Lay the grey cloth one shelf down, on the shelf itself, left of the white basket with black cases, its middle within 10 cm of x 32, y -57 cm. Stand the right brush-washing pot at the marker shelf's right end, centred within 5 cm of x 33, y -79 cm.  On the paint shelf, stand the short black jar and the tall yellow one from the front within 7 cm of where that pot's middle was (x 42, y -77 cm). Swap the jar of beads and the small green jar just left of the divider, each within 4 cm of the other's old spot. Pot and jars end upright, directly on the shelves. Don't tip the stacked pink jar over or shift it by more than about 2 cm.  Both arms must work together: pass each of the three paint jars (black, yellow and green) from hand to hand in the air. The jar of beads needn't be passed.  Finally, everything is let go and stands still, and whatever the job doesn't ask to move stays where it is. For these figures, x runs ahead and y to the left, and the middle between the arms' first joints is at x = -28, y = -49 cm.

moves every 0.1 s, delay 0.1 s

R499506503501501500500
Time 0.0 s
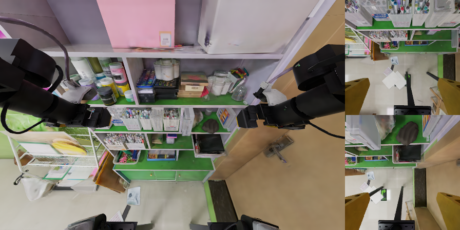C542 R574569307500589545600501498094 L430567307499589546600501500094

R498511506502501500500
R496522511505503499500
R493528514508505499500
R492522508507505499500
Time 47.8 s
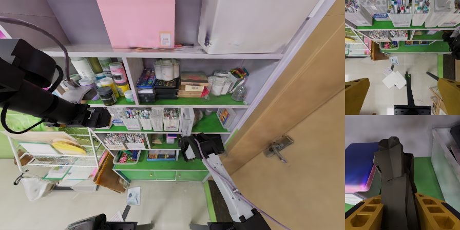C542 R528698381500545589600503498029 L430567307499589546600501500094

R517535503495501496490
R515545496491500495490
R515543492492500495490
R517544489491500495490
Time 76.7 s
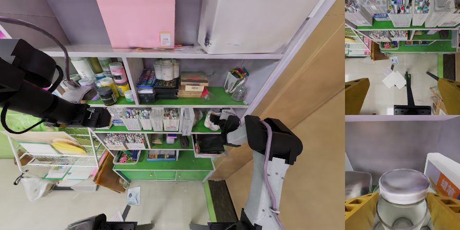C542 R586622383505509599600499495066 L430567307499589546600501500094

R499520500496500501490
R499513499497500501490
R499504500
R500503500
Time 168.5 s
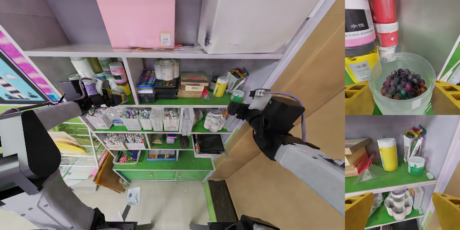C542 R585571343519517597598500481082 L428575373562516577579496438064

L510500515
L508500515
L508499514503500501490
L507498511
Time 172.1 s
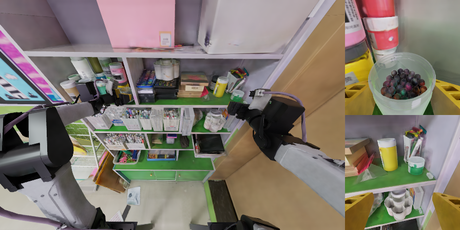C542 R585571343519517597598500481082 L433579380561515578579499438064

L500502500499500499520
L500501499500500500514
L500491497
L500486496503500501500
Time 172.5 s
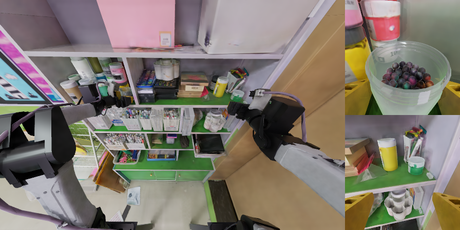C542 R585571343519517597598500481082 L433584381562517577579496438080

L501486496
L499480494
L497475492
L489472482503500501500
L482470474504500501500
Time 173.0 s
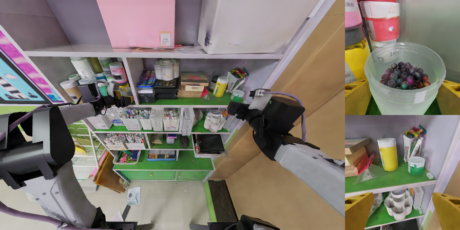C542 R585571343519517597598500481082 L434582380562518577579494438080

L476473465504499501500
L473479460504498502500
L476485460503498502500
L480488459503495502500
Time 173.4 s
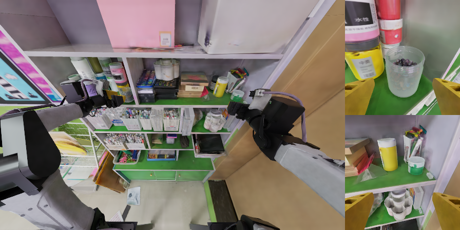C542 R585571343519517597598500481082 L425576369558517580581495442080

L482489458503491502500
L484489460503488502500
L485488466504486502500
L485491472503486502500
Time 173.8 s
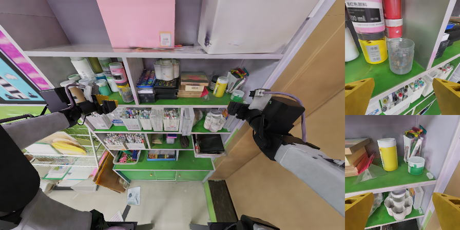C542 R585571343519517597598500481082 L421574356550516585587497450080

L485496478501486501500
L485497483500488500500
L486497486501489500500
L489496491501492501500
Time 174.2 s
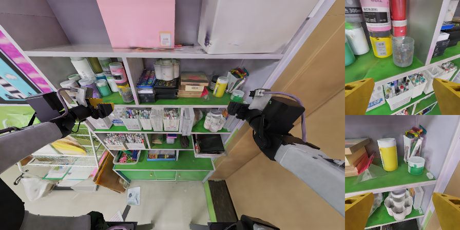C542 R585571343519517597598500481082 L418574349541516590591497459080

L490496492501493501500
L490496492501493501500
L490497490501493501500
L490496489501492501500
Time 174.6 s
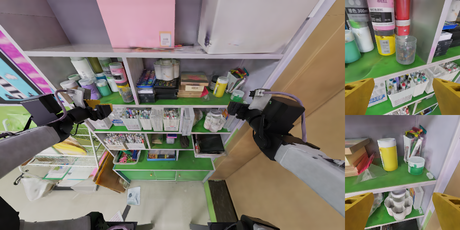C542 R585571343519517597598500481082 L417574347536516592593497464080

L490495489501492501500
L491495492501494501500
L492496496501496501500
L493498498501497500500
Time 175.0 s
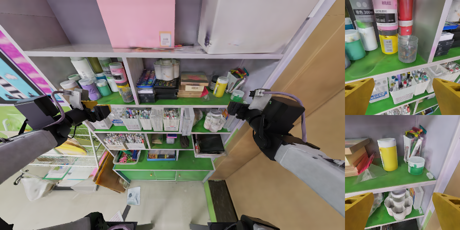C542 R585571343519517597598500481082 L417573345532516593595498468080

L493499498501497500500
L493499498501497500500
L493498498501497500500
L495497499
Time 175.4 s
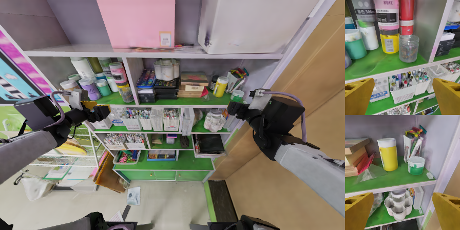C542 R585571343519517597598500481083 L415574345531516594595497469080

L497497499
L499498499
hold
hold
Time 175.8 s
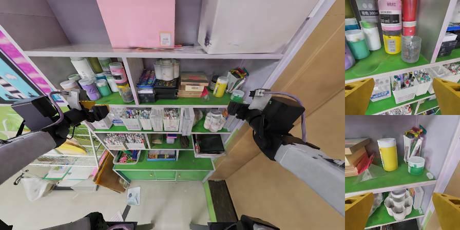C542 R585571343519517597598500481083 L415573344530515594595498470080

hold
hold
hold
hold
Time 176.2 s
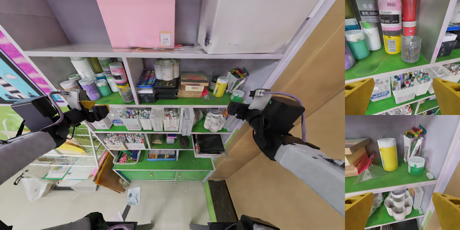C542 R585571343519517597598500481083 L415573344530515594595498470080

hold
hold
hold
hold
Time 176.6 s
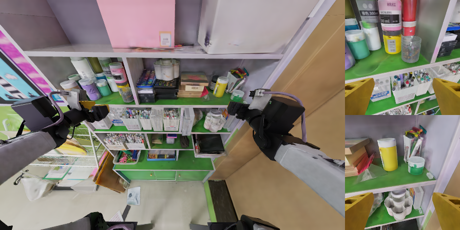C542 R585571343519517597598500481083 L415573344530515594595498470080

hold
hold
hold
hold
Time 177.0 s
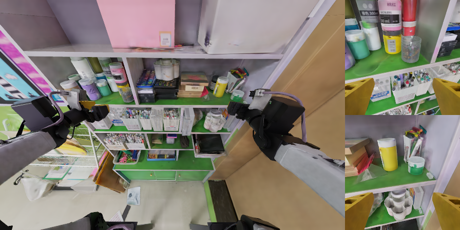C542 R585571343519517597598500481083 L415573344530515594595498470080

done
